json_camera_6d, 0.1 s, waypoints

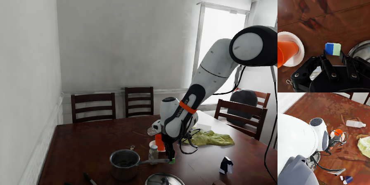R 167 355 886, 8 94 34, 11 33 -94, 43. Camera 602, 5 -97 -22
{"arm": {"position": [0.167, 0.355, 0.886], "rotation": [0.991, -0.116, 0.073, 0.108, 0.334, -0.936], "gripper": 0.043}}

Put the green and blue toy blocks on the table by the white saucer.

{"arm": {"position": [0.163, 0.370, 0.907], "rotation": [0.987, -0.133, 0.085, 0.128, 0.354, -0.926], "gripper": 0.003}}
